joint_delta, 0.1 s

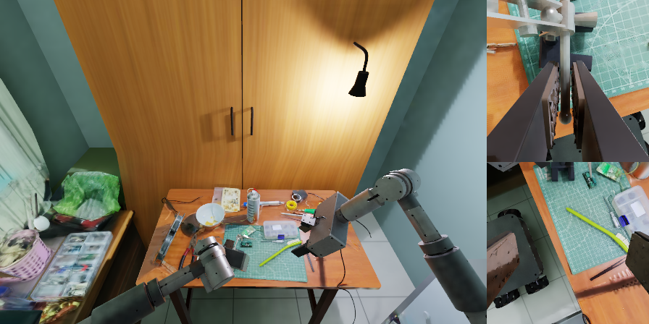R joints 114 -94 -89 -104 41 97 -35, 473 -165 223, 19 43 -88, 92 -40 0, 78. L joints 65 121 -54 -75 10 75 -42, 498 48 63, 39 -13 -91, -30 -95 1, 8. Torso joints 341. Base. Camera 79 -1 808, 79 1 -61, 1 -100 0

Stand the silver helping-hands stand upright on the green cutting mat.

L496485515510491489487492 B500500500
